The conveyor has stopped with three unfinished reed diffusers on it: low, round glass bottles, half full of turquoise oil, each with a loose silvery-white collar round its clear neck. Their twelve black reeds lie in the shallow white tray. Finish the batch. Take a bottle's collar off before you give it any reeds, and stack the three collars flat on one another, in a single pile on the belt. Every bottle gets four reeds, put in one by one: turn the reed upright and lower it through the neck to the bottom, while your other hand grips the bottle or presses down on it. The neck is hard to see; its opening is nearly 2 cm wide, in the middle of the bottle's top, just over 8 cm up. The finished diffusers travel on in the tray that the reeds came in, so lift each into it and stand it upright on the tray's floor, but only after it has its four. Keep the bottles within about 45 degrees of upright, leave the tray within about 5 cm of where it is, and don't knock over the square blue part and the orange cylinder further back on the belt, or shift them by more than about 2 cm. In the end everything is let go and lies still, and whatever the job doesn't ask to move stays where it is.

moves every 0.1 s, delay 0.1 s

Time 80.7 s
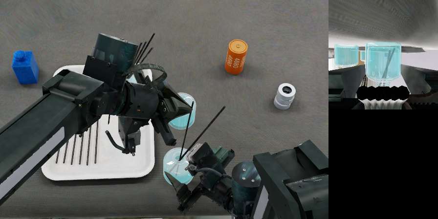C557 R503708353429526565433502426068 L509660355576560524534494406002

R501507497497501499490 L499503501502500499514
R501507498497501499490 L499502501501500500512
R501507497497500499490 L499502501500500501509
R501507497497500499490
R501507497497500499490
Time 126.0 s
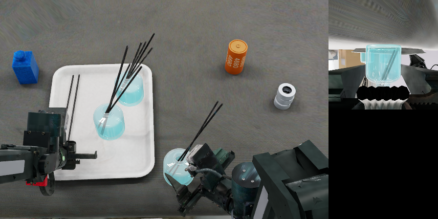C557 R503709353429527565433501426068 L441717364502585553400500504002

R500503499 L501474479494494495499
R500504498 L505459467492488489499
R500504499 L513444460489479480499
R500503499 L520437458486473474499
R500503499 L528435459483471472499
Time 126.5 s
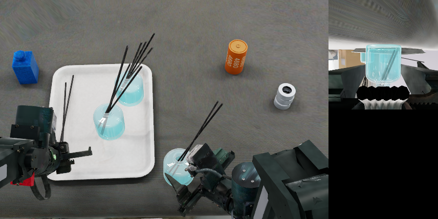C557 R503709353429527565433501426068 L444699349510591540404519481002

R500504498 L534435462483471472499
R500504498 L541438466482471472499
R500503499 L545438470482472473499
R500503499 L551439477481472473499
R500504499 L554440482481472473499
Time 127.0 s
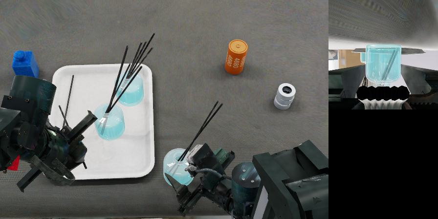C557 R503709353429527565433501426068 L465669337535590526435544438002

R500504498 L558443490480472473499
R500503498 L560446497479471473499
R500503499 L561451507478470473499
R500503499 L561453515476469472499
R500504498 L554460525476468471499
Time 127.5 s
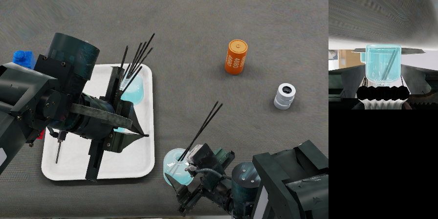C557 R503709353429527565433501426068 L494646338561576522488536407002

R500504498 L548466532476467471499
R500503499 L532475531480472475499
R500503499 L519482528484477480499
R500503499 L508488516491486488499
R500504499 L503491508496493494499
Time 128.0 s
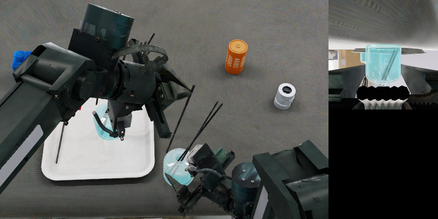C557 R503709353429527565433501426068 L508638350574561529532506406002

R500504498 L501493502499498497499
R500503499 L500494501
R500503499 L500495501
R500504498 L500495501
R500504498 L500495501
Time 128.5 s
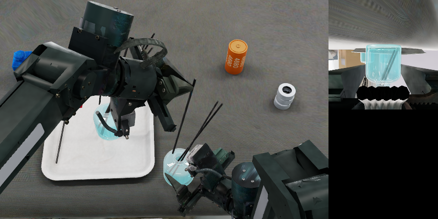C557 R503709353429527565433501426068 L508637351574560530534505406002

R500503499 L500496500
R500503499 L500498500
R500503498
R500504498
R500504499 L507505499
R500503499 L513510498
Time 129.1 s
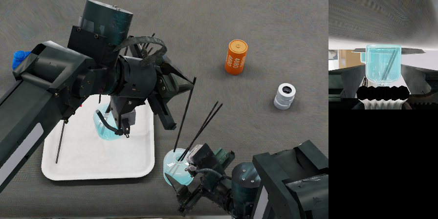C557 R503709353429527565433501426068 L509636351575559530534505406002

R500503499 L510512499
R500504498 L504511500
R500504498 L500513502
R500503499 L498515503
R500503499 L497520503
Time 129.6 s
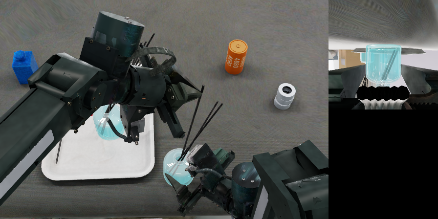C557 R503709353429527565433501426068 L512642350575559529533504406002

R500504498 L496524503
R500504498 L496529502
R500503499 L497532502
R500503499 L497527502
R500504498 L498523502
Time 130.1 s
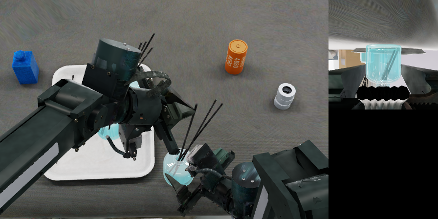C557 R503709353429527565433501426068 L509657351574560530535503406002

R500504498 L499516502
R500503499 L499512502
R500503499 L500506501502501500514
R500504499 L500504501501500501512
R500503499 L500503500501500501508
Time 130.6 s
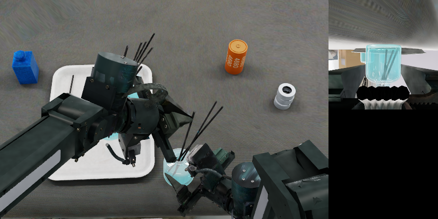C557 R503709353429527565433501426068 L509661351575559530534504406013

R500503499 L500503500
R500503499 L499503501
R500503499 L499502501
R500503499 L485503498504505506500
R500503499 L470504495507511510500
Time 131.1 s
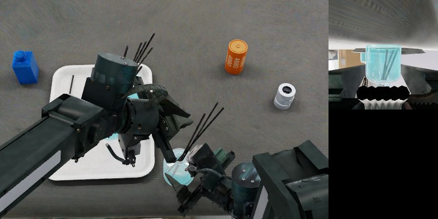C557 R503709353429527565433501426068 L508662351574560530533507406013

R500503499 L457508496513520519500
R500503499 L455511497518528525500
R500503498 L452519499520533529500
R500503499 L448527501520534531500
R500503499 L443531504520534531500
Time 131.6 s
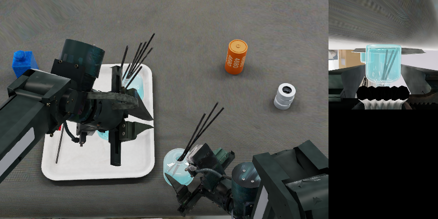C557 R503709353429527565433501426068 L486667351559578521487534407013

R500503499 L443532507521534531500
R500503499 L443534510521534531500
R500503499 L443536512521534531500
R500503499 L445538514521534530500
R500503499 L447539517521534530500
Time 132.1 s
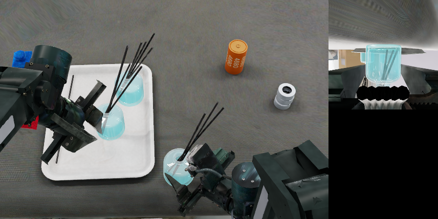C557 R503709353429527565433501426068 L460683355530592524429538441013

R500503499 L453539518522534530500
R500503499 L456538518522534530500
R500503499 L463538518523534530500
R500503499 L467537519524533530500
R500503499 L477537516516522520500
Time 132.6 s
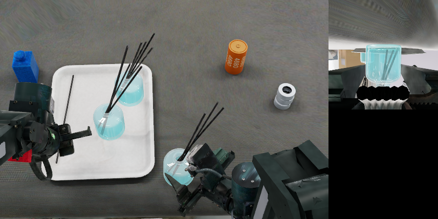C557 R503709353429527565433501426068 L440704359505590544400507496013

R500503499 L484536514508510509500
R500503499 L493521510504503502500
R500503499 L498507504
R500503499 L501498503
R500503499 L501498502
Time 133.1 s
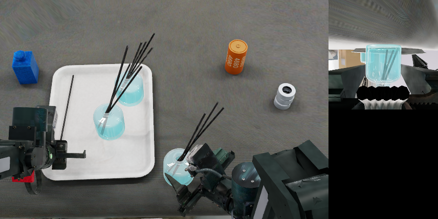C557 R503709353429527565433501426068 L436713362501587549400499504013

R500503499 L502499501
R500503499 L502499501
R500504499
R500503499
R500503499
